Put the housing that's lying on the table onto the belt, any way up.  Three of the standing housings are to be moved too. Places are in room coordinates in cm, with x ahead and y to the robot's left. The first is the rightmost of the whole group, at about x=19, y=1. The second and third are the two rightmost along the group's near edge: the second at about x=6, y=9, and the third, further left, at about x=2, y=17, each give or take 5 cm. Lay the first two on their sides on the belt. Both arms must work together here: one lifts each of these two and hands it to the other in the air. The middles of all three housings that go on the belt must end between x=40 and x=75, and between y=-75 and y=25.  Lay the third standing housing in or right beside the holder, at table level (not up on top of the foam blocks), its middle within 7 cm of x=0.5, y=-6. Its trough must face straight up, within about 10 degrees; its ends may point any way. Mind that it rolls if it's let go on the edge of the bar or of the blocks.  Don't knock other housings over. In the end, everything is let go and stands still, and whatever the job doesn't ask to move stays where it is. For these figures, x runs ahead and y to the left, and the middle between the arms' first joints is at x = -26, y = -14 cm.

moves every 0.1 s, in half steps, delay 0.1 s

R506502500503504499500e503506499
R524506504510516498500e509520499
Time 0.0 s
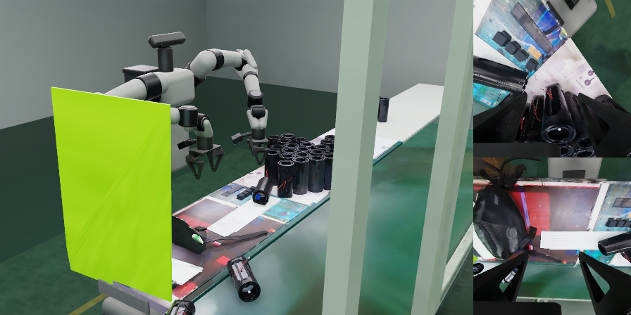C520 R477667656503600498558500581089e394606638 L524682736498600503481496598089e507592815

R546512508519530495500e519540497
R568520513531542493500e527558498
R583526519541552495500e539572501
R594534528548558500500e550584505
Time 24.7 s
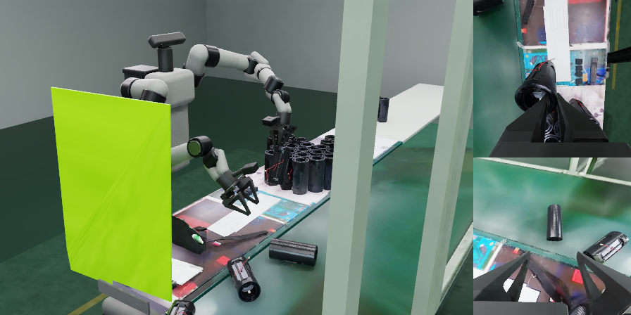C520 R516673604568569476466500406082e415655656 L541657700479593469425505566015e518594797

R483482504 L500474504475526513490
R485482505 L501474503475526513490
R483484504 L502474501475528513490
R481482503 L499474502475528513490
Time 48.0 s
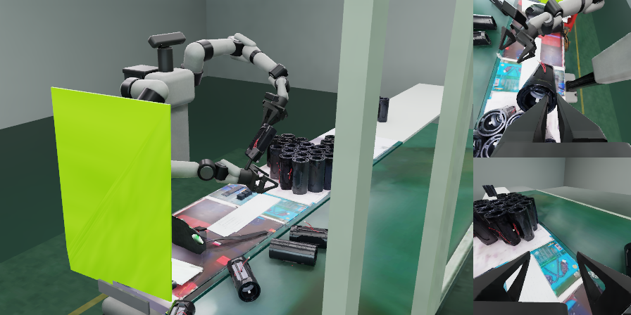C520 R534679679589522539540503408082e405650654 L529644724448571453419476554014e501576814

R437494595507468479500e470488499
R437492584508472482500e473488497
R439490574507474483500e477490499
R442490562506478485500e479490498
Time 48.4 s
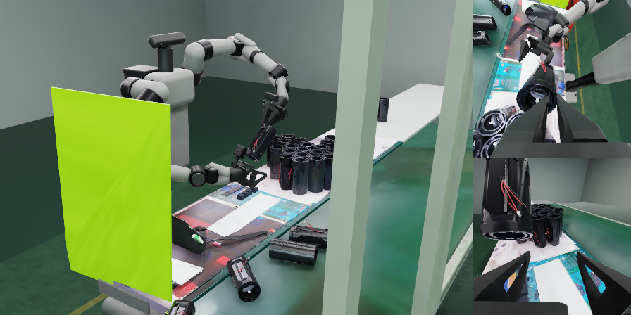C520 R521677697580506559559501419082e400648654 L529644724448571453419476554014e501576814

R449490550507482488500e483492499
R461492538506486492500e487494499
R476494522502492494500e492496499
R486496512e496496498
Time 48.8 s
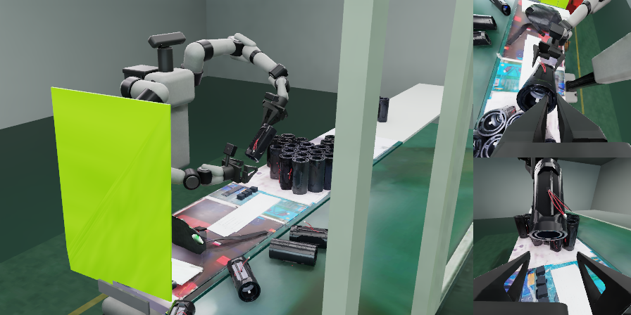C520 R516675703576500565565501424082e398647654 L529644724448571453419476554014e501576814

R493496506
R496498505
R497498503
R497498503
R497498503
R497498503
R497498503
R497498503
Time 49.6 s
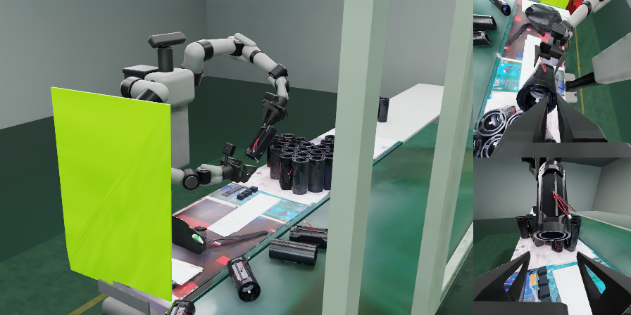C520 R515675704576500565565501424082e397647653 L529644724448571453419476554014e501576814

R497498503
hold
hold
hold
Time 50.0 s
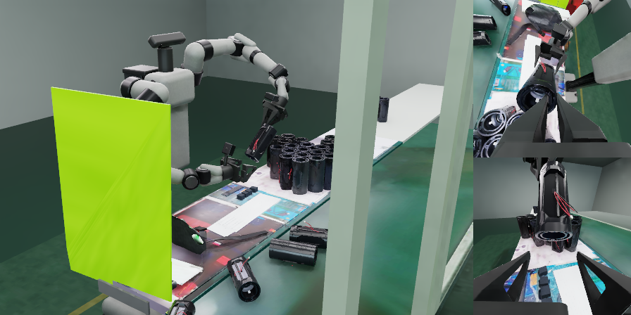C520 R515675704576500565565500424082e398647653 L529644724448571453419476554014e501576814

hold
R512484512503496499500
R526468521507492499500
R538450529507494499500
R542440530504496500500
R536444528
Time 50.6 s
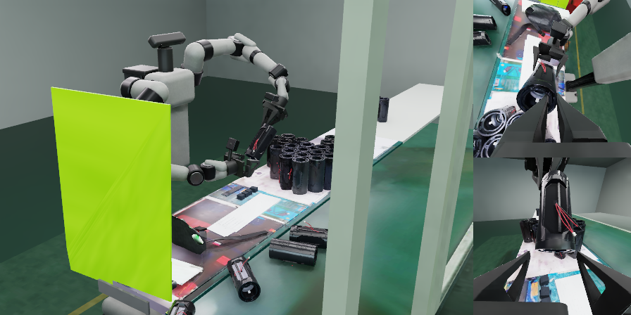C520 R520667710572498569569502428082e402647653 L529644724448571453419476554014e501576814

R531450519
R518474510502502501460
R508490501502502501460
R505502498502502501460
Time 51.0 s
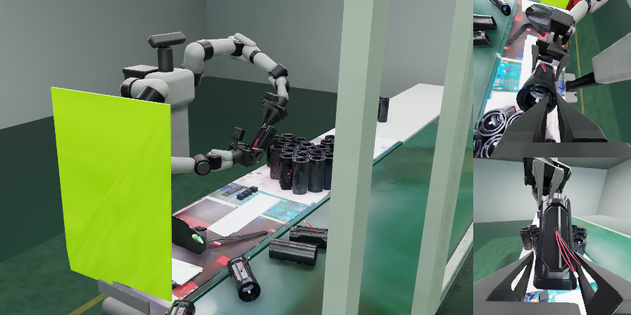C520 R523662712573497569569502427063e404648653 L528644724447571453419476554014e501576814

R503502499502500501460
R503502499502500501460
R502502501501500503460
R504502500
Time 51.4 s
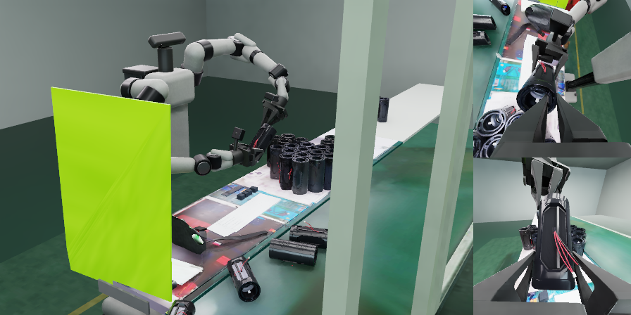C520 R523661712573497569569502427063e404647653 L528644724447571453419475554014e501576814

R503500499
hold
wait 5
L500502500500500500519
L500502500500500500519
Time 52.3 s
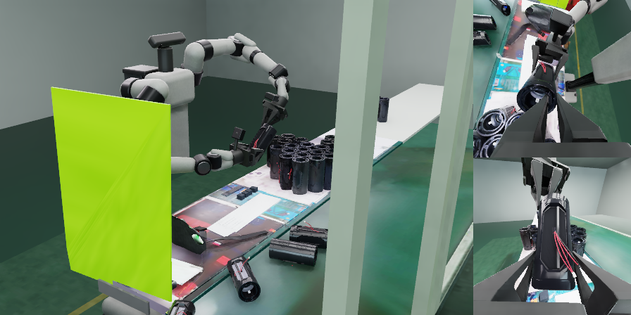C520 R523662712572497569569503428063e405647653 L529644724447571453419475554015e501576814

L500502500500500500516
hold
R502496501
hold
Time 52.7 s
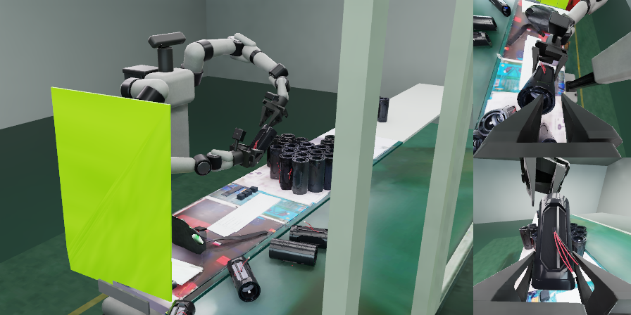C520 R523662712573498569569504428063e405648653 L529644724448571453419476554031e501576814

hold
L509484510
L520466519
L529456525
L531456526
L514476514
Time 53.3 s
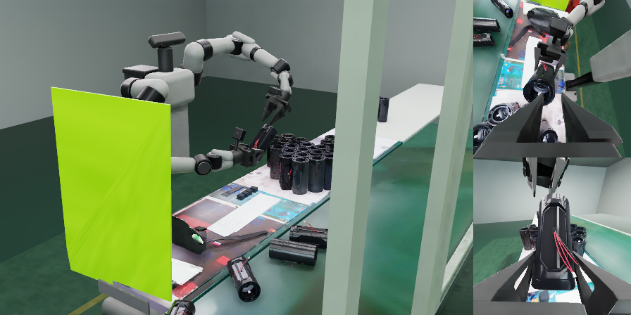C520 R523662712573498569569504427063e405648653 L533636728448571453419476554031e500574815

L504490506
hold
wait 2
R507506494498502499490e502502501
R524518478495508502490e512504503
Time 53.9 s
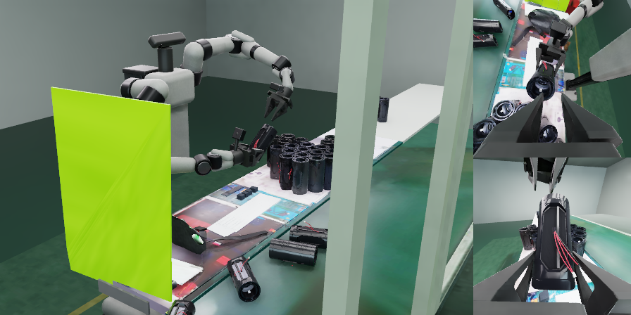C520 R524662712573498569569503427063e406648653 L534636728448571453419476554031e499574815

R550536452488514508490e527508503
R577548424482522512490e542510504
R602552395477530514490e558510507
R614552376478536517490e570510508
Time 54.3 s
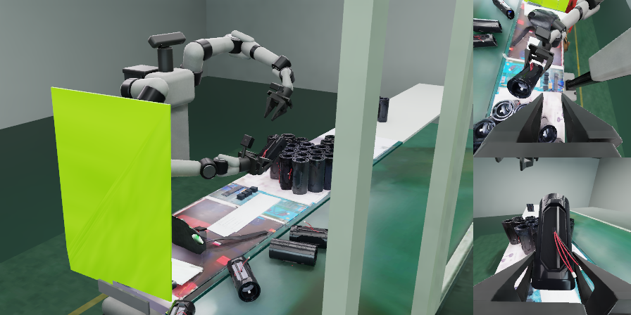C520 R539675695583513554555500416063e415650655 L534635728448571453419476554031e499574815

R618548361479540519490e580506511
R617542349481544520490e587500514
R608534348485546522490e594494517
R596530356489548526490e597486521
